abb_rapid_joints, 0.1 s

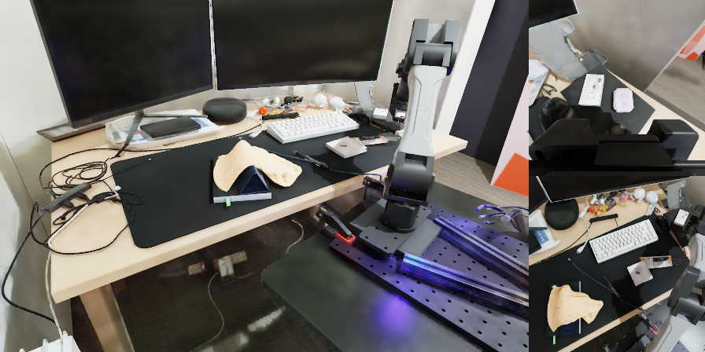R joints -64 133 107 -19 1 1, 255 -531 47, 30 -64 -71, -91 -42 0, 31. Camera -163 550 410, 62 -60 -50, -69 -72 1
MoveAbsJ [-64.2,133.2,106.9,-18.5,0.8,0.7], vmax, fine, tool0;
g_MoveTo 31.3;

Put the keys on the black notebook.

MoveAbsJ [-64.2,135.2,105.8,-14.9,1.7,1.8], vmax, fine, tool0;
g_MoveTo 0.0;
